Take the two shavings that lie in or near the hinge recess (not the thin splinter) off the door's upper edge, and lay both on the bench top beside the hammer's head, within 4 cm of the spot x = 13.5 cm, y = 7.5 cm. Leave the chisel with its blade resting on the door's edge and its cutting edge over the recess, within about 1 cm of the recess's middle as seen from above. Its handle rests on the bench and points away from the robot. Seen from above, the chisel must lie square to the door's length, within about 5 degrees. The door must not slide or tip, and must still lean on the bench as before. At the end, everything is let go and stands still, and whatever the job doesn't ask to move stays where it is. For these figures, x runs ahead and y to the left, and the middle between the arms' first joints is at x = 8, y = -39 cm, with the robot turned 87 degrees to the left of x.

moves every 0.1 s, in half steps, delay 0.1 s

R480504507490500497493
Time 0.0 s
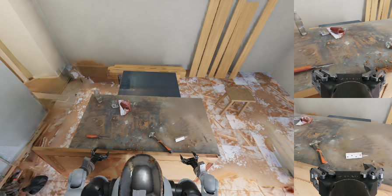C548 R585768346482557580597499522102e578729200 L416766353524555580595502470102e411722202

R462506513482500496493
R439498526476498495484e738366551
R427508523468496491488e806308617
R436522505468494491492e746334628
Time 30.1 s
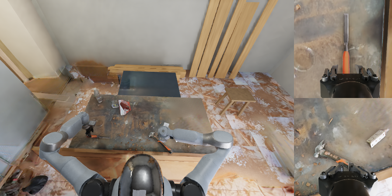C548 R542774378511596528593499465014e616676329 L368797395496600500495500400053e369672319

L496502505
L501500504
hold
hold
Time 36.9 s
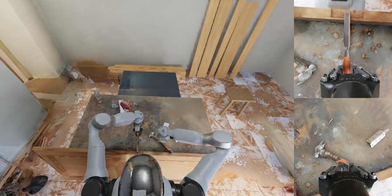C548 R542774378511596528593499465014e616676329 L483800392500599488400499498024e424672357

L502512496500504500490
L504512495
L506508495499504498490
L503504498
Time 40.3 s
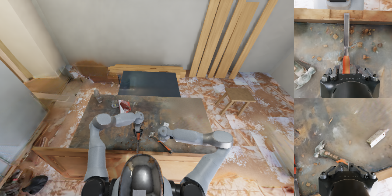C548 R542774378511596528593499465014e616676329 L483798392499599487400500500041e423670356

L455422514509500498500
L439434506510500500500
L428444504510500500500
L430444503512502499500
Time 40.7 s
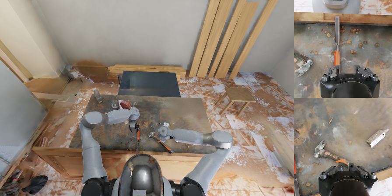C548 R542774378511596528593499465014e616676329 L471783396500600495400500500041e412661351

L438454501510502500500
L452464499507502500500
L476482495
L492494496
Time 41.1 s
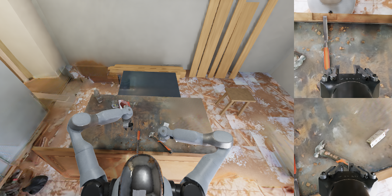C548 R542774378511596528593499465014e616676329 L461776397500600501400500500041e402656345

L502500496
hold
hold
hold
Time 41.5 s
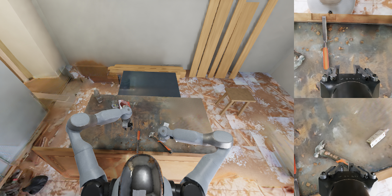C548 R542774378511596528593499465014e616676329 L461776396500600501400500500041e401655345

hold
hold
hold
hold
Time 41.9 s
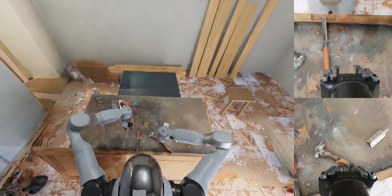C548 R542774378511596528593499465014e616676329 L461776396500600501400500500041e401655345

hold
hold
hold
hold
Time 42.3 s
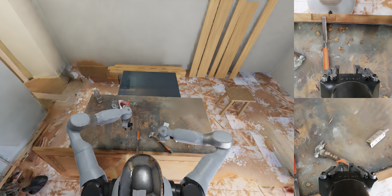C548 R542774378511596528593499465014e616676329 L461776396500600501400500501041e401655345

hold
hold
hold
hold
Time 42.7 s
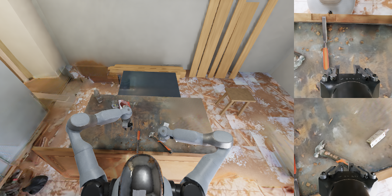C548 R542774378511596528593499465014e616676329 L461776396500600501400500501041e401655345

done
